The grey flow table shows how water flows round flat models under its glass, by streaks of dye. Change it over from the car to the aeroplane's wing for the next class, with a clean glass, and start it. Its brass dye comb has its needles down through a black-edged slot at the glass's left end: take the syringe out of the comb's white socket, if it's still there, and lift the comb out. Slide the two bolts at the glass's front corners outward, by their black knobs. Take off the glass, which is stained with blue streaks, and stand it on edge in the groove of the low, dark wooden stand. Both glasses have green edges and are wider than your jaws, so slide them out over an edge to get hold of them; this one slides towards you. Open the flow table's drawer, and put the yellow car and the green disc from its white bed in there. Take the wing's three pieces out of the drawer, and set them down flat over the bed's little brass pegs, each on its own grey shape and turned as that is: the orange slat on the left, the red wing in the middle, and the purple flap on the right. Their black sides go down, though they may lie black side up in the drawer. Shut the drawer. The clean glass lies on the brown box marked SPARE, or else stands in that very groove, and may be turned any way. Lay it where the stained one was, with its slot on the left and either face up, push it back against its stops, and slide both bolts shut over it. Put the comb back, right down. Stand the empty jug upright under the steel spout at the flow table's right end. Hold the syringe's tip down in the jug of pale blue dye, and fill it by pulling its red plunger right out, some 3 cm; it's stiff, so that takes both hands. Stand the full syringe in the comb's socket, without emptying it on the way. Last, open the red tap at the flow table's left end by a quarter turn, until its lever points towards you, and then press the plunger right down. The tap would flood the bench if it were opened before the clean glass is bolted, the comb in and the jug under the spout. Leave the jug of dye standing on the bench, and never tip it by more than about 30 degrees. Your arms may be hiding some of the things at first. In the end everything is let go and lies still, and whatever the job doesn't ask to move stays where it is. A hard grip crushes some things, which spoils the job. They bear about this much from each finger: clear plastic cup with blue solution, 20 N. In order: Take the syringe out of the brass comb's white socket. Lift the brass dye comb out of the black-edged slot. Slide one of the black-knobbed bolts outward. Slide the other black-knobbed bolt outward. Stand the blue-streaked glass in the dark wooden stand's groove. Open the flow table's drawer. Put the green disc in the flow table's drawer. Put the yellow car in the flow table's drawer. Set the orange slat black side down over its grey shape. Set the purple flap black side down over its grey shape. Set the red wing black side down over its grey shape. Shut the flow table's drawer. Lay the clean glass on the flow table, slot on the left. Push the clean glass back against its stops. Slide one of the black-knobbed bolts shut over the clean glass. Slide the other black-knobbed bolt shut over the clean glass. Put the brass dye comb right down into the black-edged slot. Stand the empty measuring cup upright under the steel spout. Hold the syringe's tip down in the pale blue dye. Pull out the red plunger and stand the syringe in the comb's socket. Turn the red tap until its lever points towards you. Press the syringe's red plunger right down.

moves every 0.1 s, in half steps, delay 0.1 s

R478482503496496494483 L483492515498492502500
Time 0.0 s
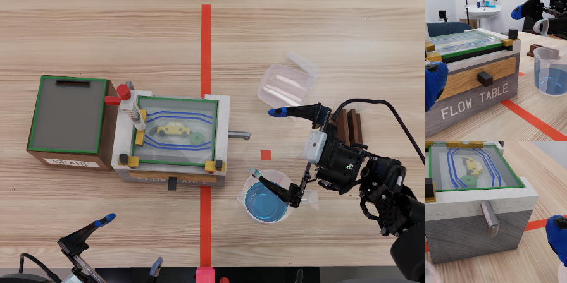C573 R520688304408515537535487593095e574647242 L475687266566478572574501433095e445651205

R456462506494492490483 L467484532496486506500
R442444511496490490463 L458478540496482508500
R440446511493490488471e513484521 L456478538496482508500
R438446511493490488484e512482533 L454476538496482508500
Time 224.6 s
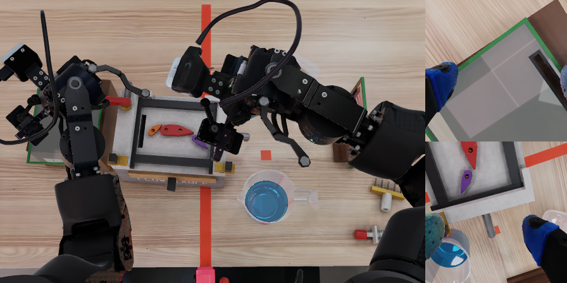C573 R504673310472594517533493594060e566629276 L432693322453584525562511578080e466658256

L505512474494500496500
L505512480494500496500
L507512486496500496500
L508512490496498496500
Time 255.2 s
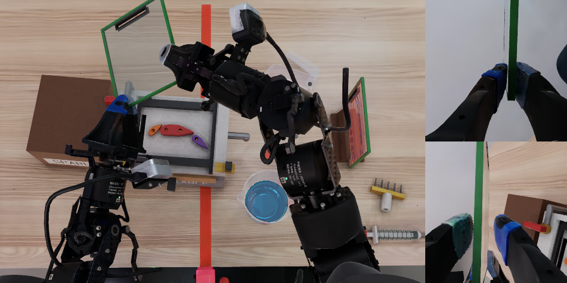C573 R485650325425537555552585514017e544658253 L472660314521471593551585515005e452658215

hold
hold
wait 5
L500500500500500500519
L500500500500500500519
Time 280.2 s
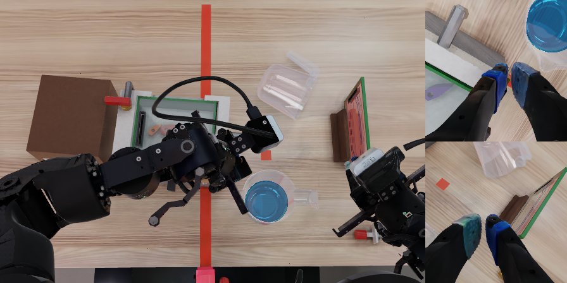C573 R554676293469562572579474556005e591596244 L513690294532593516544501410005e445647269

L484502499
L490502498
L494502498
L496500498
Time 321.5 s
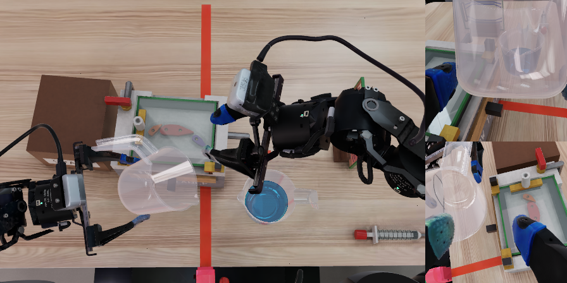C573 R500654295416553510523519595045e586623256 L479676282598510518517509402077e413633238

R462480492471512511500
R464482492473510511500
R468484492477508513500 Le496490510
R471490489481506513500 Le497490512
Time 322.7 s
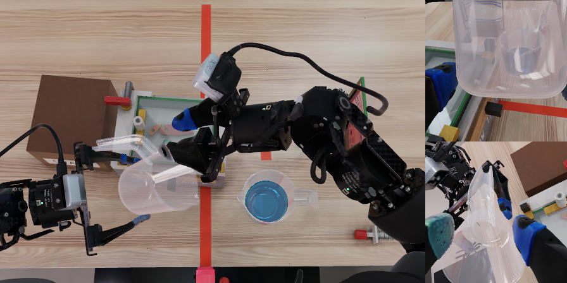C573 R486651293411545506530548582045e572643257 L479676282598510518517509402077e412632240

R492502500e478524493
R494496500
hold
hold
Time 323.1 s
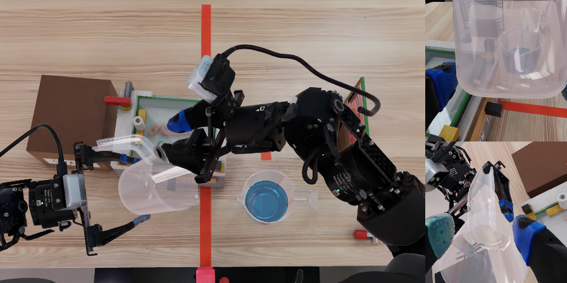C573 R484651293411545505530549582045e569646256 L479676282598510518517509402077e412631240

hold
hold
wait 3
R490500500504502500500
R480500501506504500500
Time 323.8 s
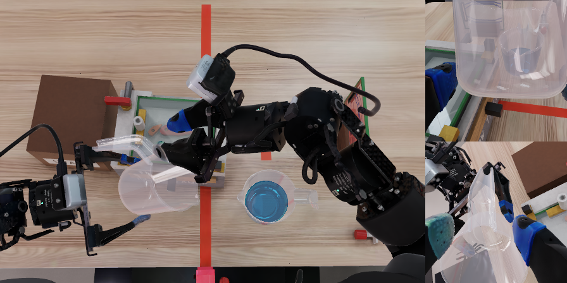C573 R484651293411545506530548582045e568647256 L479676282598510518517509402077e412631240

R476500497
R476504495502500502500e474520497
R476508499e470520497
R474508497
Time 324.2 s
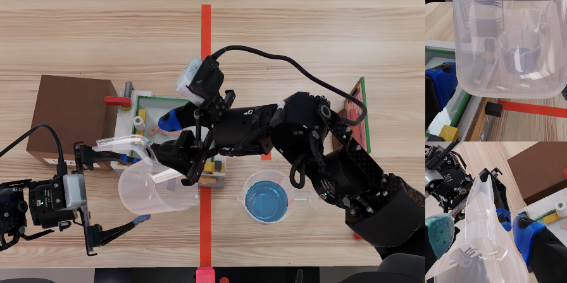C573 R481652294411546509532545583045e565649256 L479676282598510518517509402077e412631240

R478508499
R486506497
R488504499
R486506501
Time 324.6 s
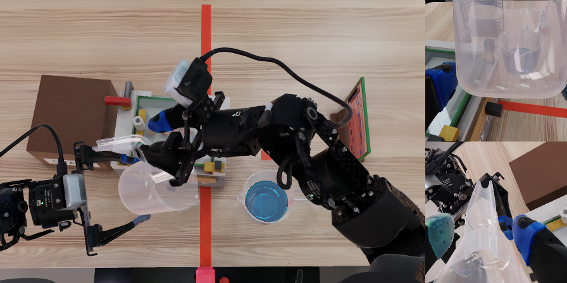C573 R478653294411545509532545583045e562650256 L479676282598510518517509402077e412631240

R484508501e480510499
R484506501e480510499
R488504499
R494502498500500500492
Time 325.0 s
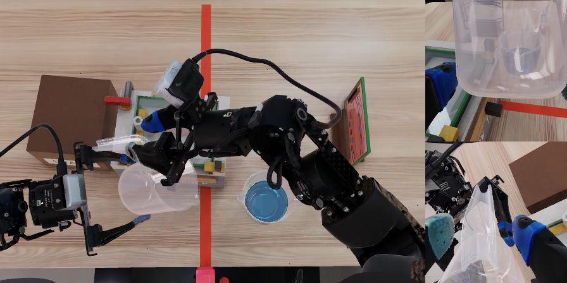C573 R475655294411545509532546583045e559652256 L479676282598510518517509402077e412631240

R498502498500500500492
R498500498500500500484
R498500498500498500484
R498498498500498500484
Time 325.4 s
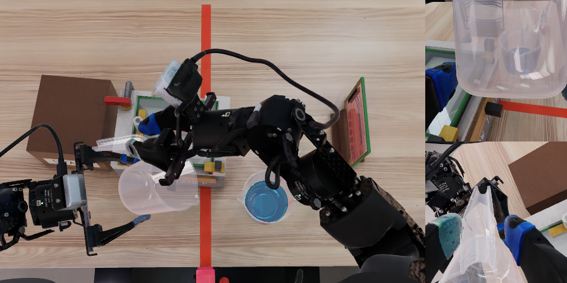C573 R475655294411545509532546583029e559652256 L479676282598510518517509402077e412631240

R500500500500500500484
R502502502500502498486
R502502502500500498492
R500502500500500500492
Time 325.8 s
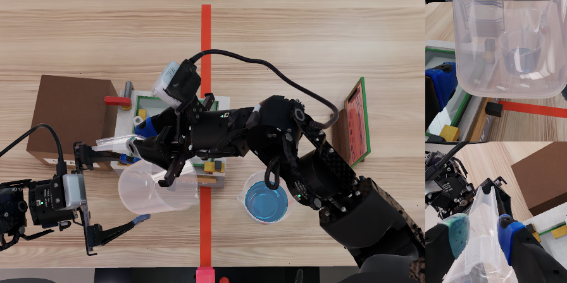C573 R474654294411545509531546583022e559652256 L479676282598510518518509402077e412631240

R500502500500500500492
hold
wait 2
L500500500500500502518
L500500500500500502518
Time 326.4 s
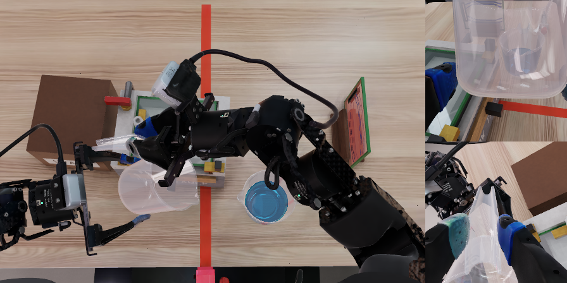C573 R474654294411545509531546583022e559652257 L479676282598510518518509402077e412631240

L500500500500500500513
R498496498
R498496498
R500496498
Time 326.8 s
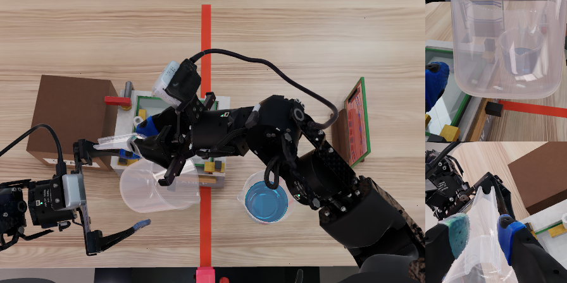C573 R474655294411545509532545583022e559652257 L479676282598510518518509402094e412631240

hold
L484498497
L468496496
R518500509496508496490 L456498492
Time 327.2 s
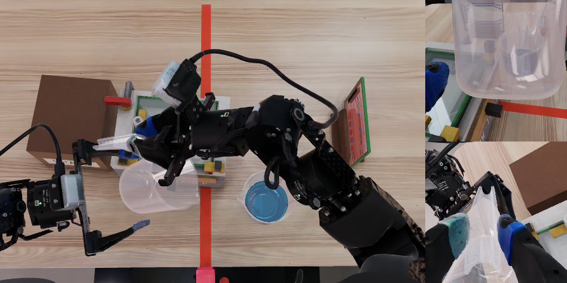C573 R474655294411545509532546583022e559652256 L478675282598509518517509402094e412631240

R537500520492516490490 L453500490
R558502531491524486490 L461502490
R568502535489526485490 L468504492
R555502529491520488490 L478504491
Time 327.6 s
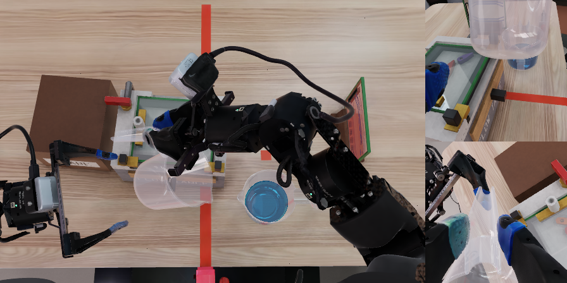C573 R482655298416551515543549576022e562651256 L471674281598509519518510402094e410628239

R555506529493518488490 L488504493
R564508533491522486490e516494493 L496504494
R562508533491522486490e514494493 L498504496
R560510531491522488490 L498504496
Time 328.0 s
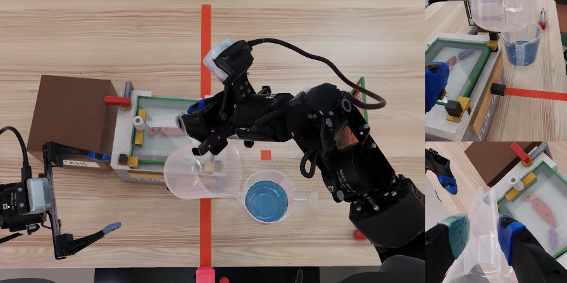C573 R493656303423559523557549566022e566649255 L469674281598510519518510402094e410627239

R566516531489522485490 L498502496
R562516531491522486490 L498502496
R562516533491522486490 L498502496
R566520535491524484490
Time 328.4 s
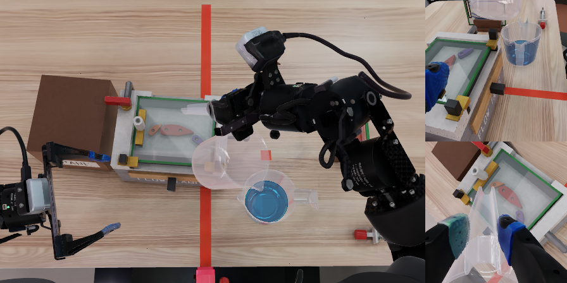C573 R503659309432567528570548554022e569647255 L468674281598510519518510402094e410627239

R562518533491522486490
R562520531491522484490
R566522535489526483490
R556518531493522486490
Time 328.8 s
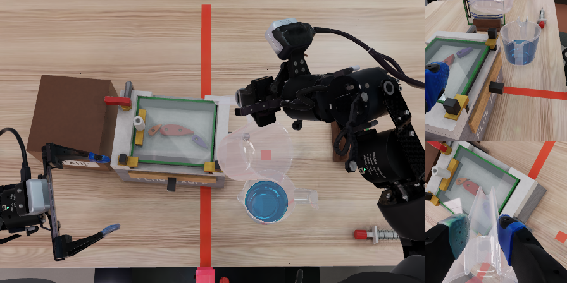C573 R515664314443576532581544539022e572645255 L468675280598510519518509402094e410627239

R552522532493522486490
R558530533489526483490e515476513
R545522526491520486490e517476513
R547524528493520484490
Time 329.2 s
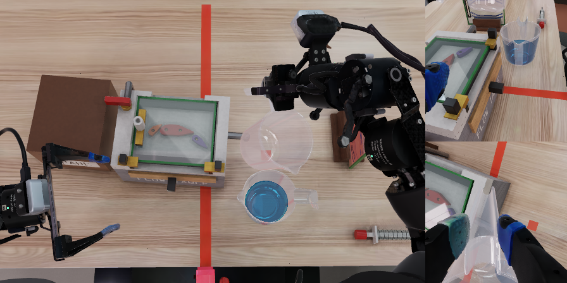C573 R525669320457583535590537523022e573642257 L468675280598510519518509402094e410627239

R552532534489526481490
R552542536487532479490
R540540534487530481490
R528542533487528481490
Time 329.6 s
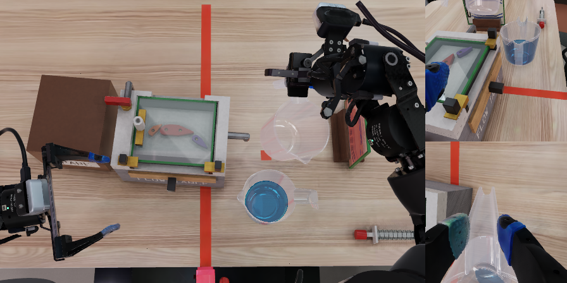C573 R535676326475590535596526503021e573640260 L468675280598510519518509402094e410627239

R524542533489530481490
R511542529489530483490
R505544530489530483490
R497542528489528485490
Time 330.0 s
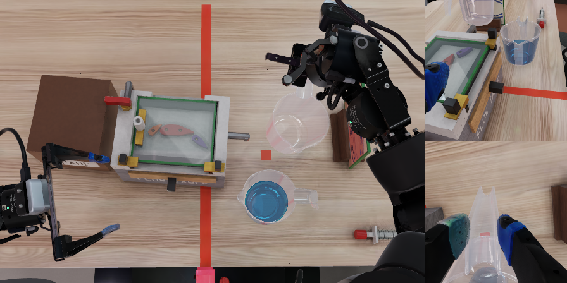C573 R541684331492595531597514482021e568640266 L468675280598510519518509402094e410627239

R491538524491526484490
R489522517496514490490
R488514511498508496490
R495512512498510496490
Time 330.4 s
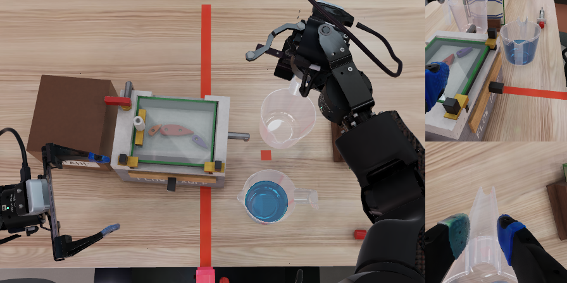C573 R541692335507597525593502465021e559641272 L468675280598510519518509402094e410627239

R496518508498510496490
R490520504
R494514502
R498514500
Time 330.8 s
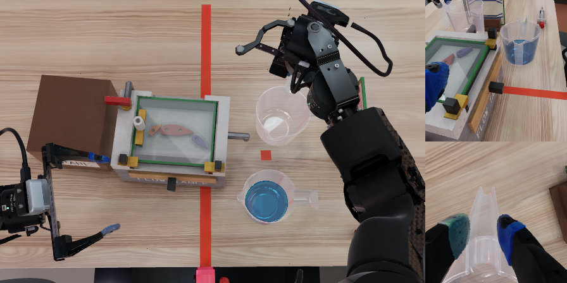C573 R540694336510597524592500460021e554642273 L468675280598510519518509402094e410627239

R500514500e480512495
R498516500e478514495
R494520496
R494518496
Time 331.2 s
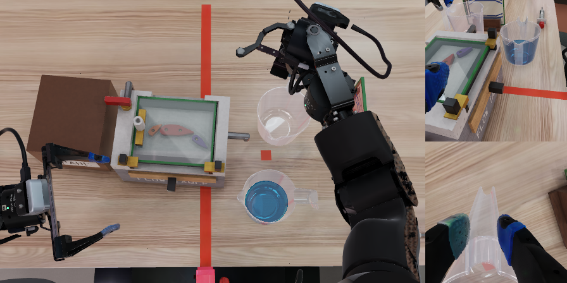C573 R541697337511596524592499460021e552644272 L468675280598510519518509402094e410627239

R498508498
hold
hold
hold
